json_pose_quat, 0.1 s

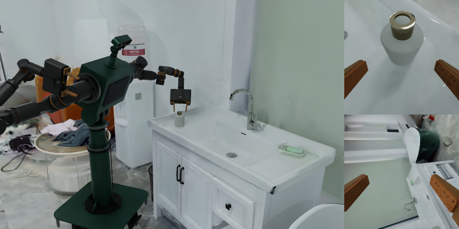R 261 -503 452, 96 0 -28, -28 2 -96, 72. L 428 350 89, 22 -67 -71, -95 -32 1, 72. Base. Camera 1135 -1617 819, -34 88 -34, 93 36 0
{"right": {"position": [0.261, -0.503, 0.452], "rotation": [0.430, -0.557, 0.572, -0.421], "gripper": 0.072}, "left": {"position": [0.428, 0.350, 0.089], "rotation": [0.227, 0.750, -0.539, 0.309], "gripper": 0.072}, "base": [0.000, 0.000, 0.000]}

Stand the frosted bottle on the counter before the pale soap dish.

{"left": {"position": [0.431, 0.341, 0.081], "rotation": [0.227, 0.750, -0.539, 0.308], "gripper": 0.071}}
